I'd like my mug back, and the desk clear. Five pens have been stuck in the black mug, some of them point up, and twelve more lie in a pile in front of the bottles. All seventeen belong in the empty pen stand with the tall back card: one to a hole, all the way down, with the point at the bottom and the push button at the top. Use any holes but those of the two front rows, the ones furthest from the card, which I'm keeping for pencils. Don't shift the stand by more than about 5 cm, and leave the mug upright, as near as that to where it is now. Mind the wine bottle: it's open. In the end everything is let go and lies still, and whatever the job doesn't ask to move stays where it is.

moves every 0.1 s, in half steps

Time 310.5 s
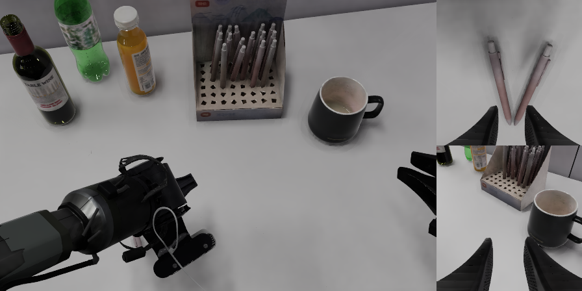C560 R566636319435536567572501569025 L474660310482594529415500447022

hold
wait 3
L481526487492516497500
L463552475485532494500
L459568470481538493500
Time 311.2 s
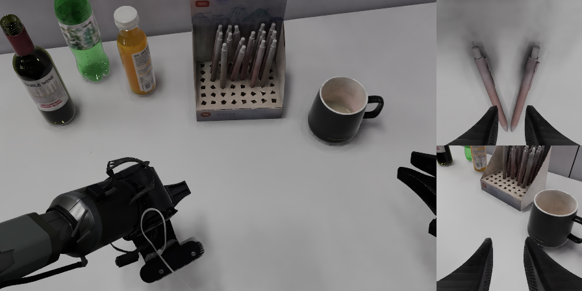C560 R566636319435536567572501569025 L470664308485595527411498455022

L469572474483536492500
L486560486489522492500
L495556491493512495500
L497548494494504497500
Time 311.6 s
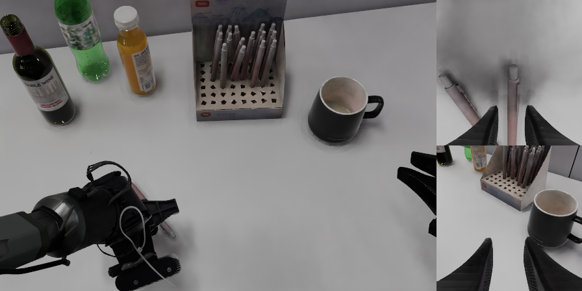C560 R566636319435536567572501569025 L468671307492597523406500467022

L495542493
L493530493
L493522491
L493516491
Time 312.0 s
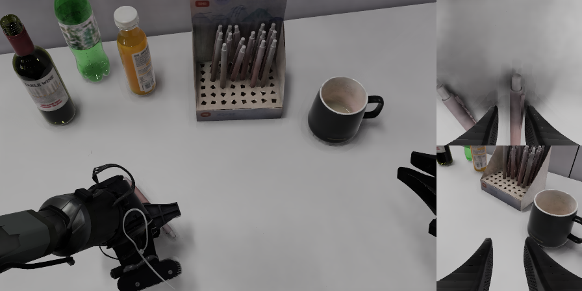C560 R566636319435536567572501569025 L468674307493597523405501468022

L493516491
L493516491
L493516491496498501478
L493512491498498502478
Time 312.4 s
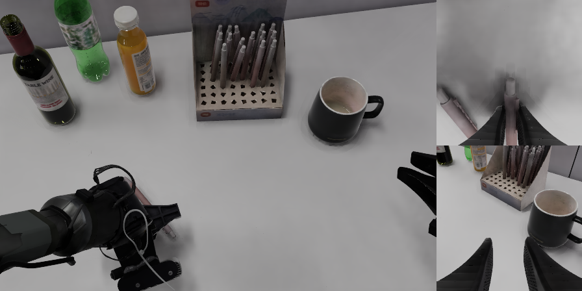C560 R566636319435536567572501569025 L468675307493597523405501468010

L493508493498498502491
L493508493498500502491
L493508493498500502491
L495482493
L495456493
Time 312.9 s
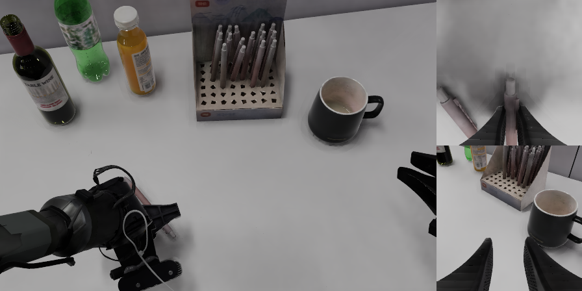C560 R566636319435536567572501569025 L468674306493597523406501467010

L526424505502500500491
L558398522
L596392541
L615396543499502496491
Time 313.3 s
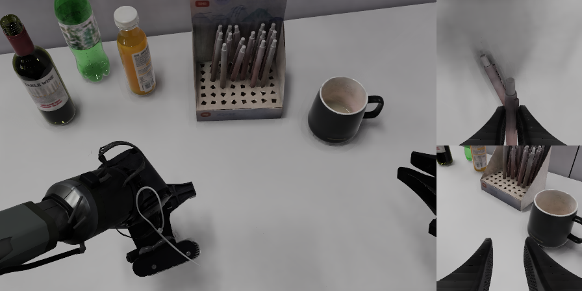C560 R566636319435536567572501569025 L477661311492597524406500466010

L583430527
L543466508
L515490496
L509494495
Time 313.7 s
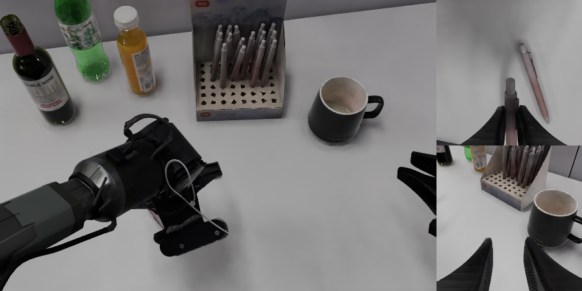C560 R566636319435536567572501569025 L483655313492597522406500466010

L510492497
L510492499
L508494501
L504496501
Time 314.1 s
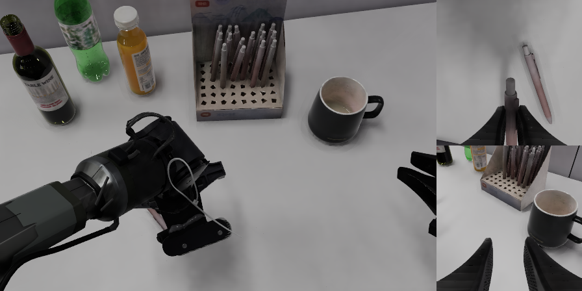C560 R566636319435536567572501569025 L484655313492597522406500467010

hold
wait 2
L505492511504484484491
L509486521506470469491
L515478538511448447491
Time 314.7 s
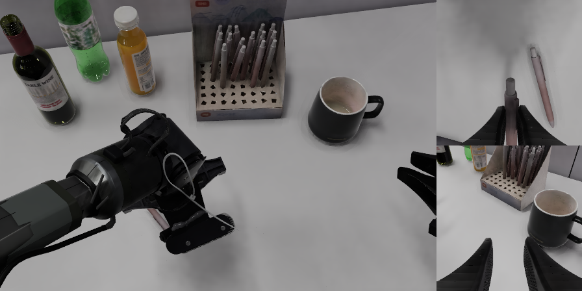C560 R566636319435536567572501569025 L486654314499597522409508460010

L517470553515432431491
L521466559514422423491
L522462561514420421491
L522458565512418421491
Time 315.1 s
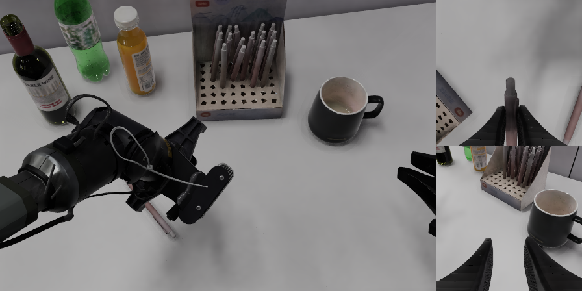C560 R566636319435536567572501569025 L490650323525591534442542430010

L521456567512416421491
L519454571512416421491
L517452573511416419491
L514450576513416419491
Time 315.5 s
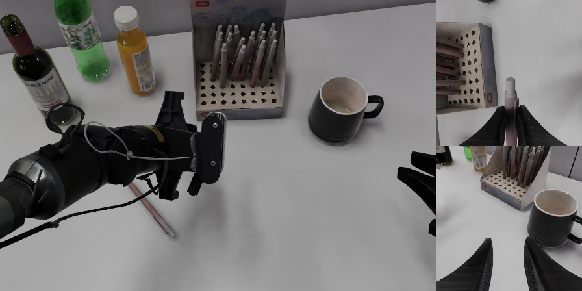C560 R566636319435536567572501569025 L495643334541574554499559419010

L512450578512414421491
L510454578510414421491
L512460576510416421491
L512464578512416421491
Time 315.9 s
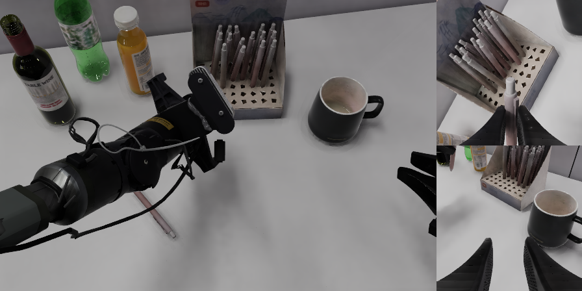C560 R566636319435536567572501569025 L499637346537554576558551436010

L509462584516416421491
L503466587518414424491
L495474586520412424491
L489490585521420432491
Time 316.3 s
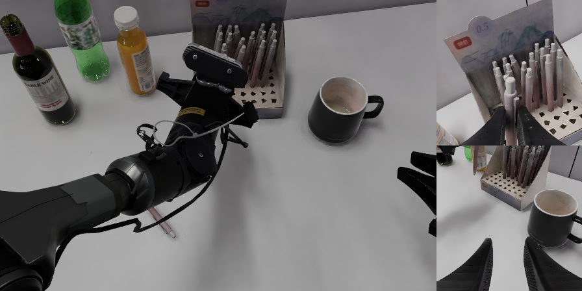C560 R566636319435536567572501569025 L502634360515536592594523476010

L483502583520428442491
L480508578515452464491
L481512570509474481491
L483508554505488493491
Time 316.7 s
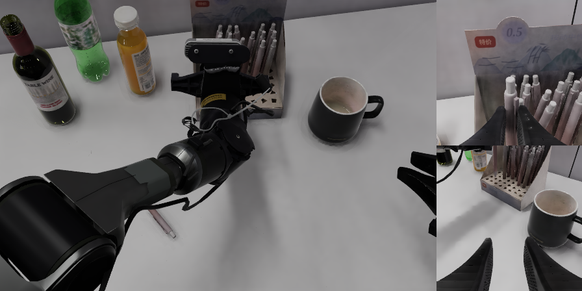C560 R566636319435536567572501569025 L502638371499529596600505500010

L482502542504494497491
L484500526
L486496516
L491494509
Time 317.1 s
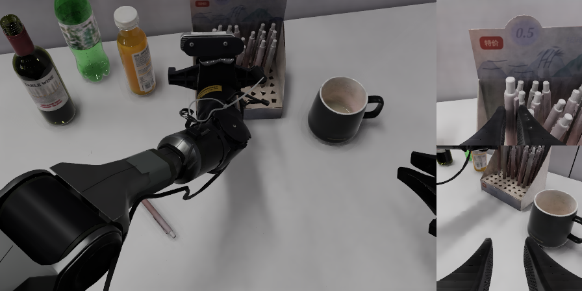C560 R566636319435536567572501569025 L500639375497529596600504502010

L493492507
L491492507
L491492507
L491494505
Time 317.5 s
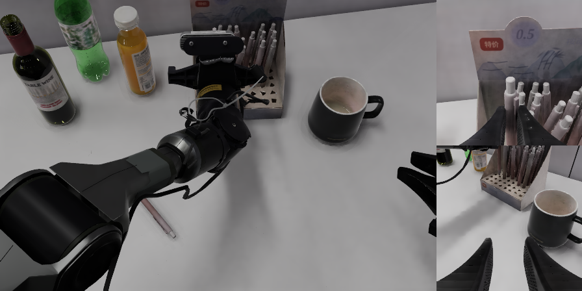C560 R566636319435536567572501569025 L500639376497528596600504502010

L494494503
L496496501
L498496502
L498496500
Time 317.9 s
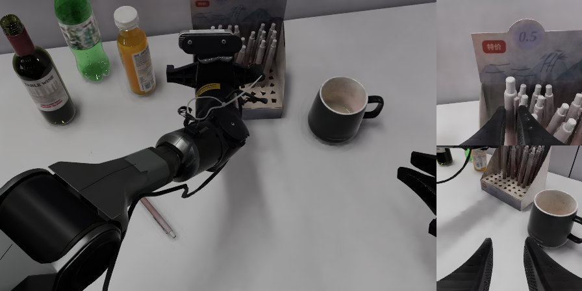C560 R566636319435536567572501569025 L499638376497528596600504502010

hold
hold
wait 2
L500502500
L500506500
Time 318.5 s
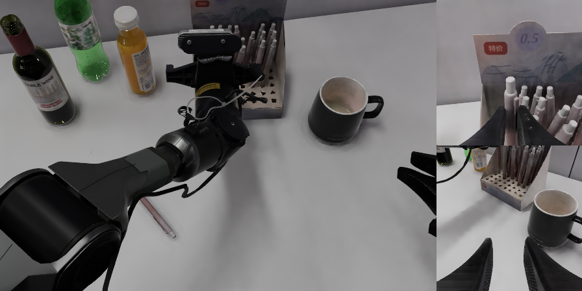C560 R566636319435536567572501569025 L499638376496527596600504503010

L500510500
L500512500
L498516500
L498518500
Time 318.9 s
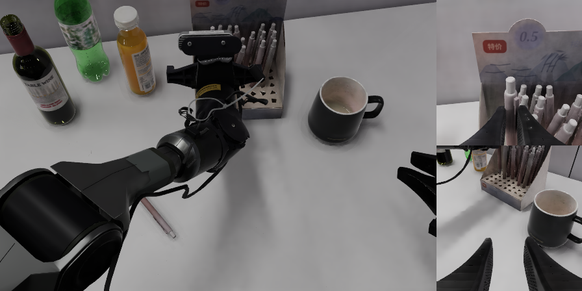C560 R566636319435536567572501569025 L499639376497527596600503503010

L498518500
L498520500
L496522499
L496522497
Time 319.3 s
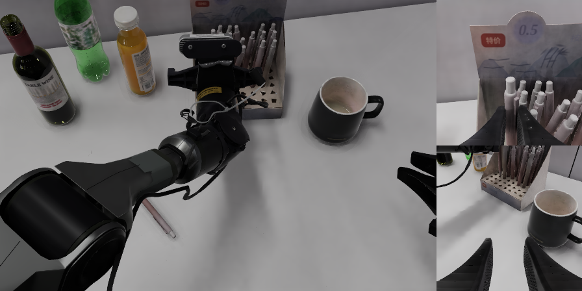C560 R566636319435536567572501569025 L500640376497527596600503502010

L496518497
L496514497
L496512497
L496512497
L496512497
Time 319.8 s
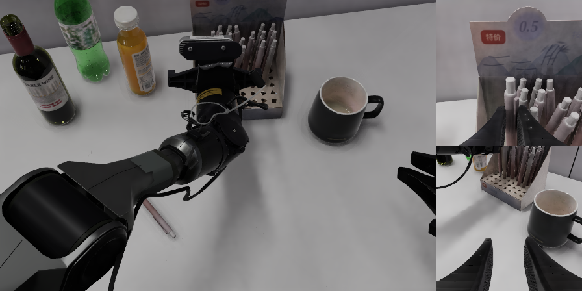C560 R566636319435536567572501569025 L499641376497527596600503503010

L496510497
L496506499
L498504500
hold
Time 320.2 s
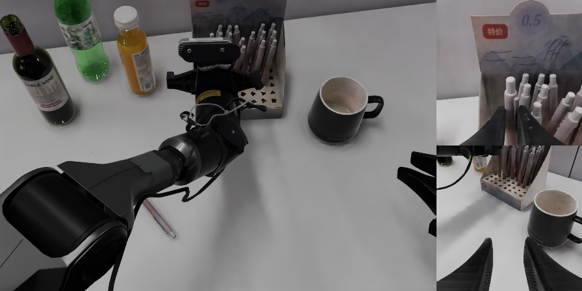C560 R566636319435536567572501569025 L499642376496527596600504503010

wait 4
L502506500
L500514500
L500520500
L500524500
L500524500
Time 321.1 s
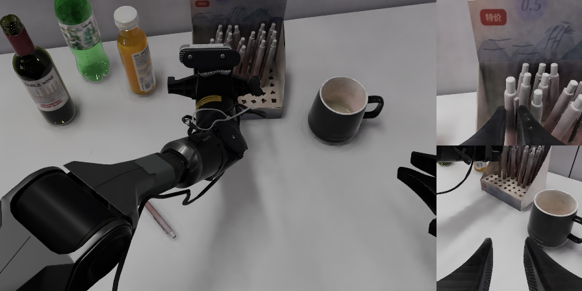C560 R566636319435536567572501569025 L499646376497528596600504502010

L500522500
L500512500500500500514
L500506500500498500508
hold
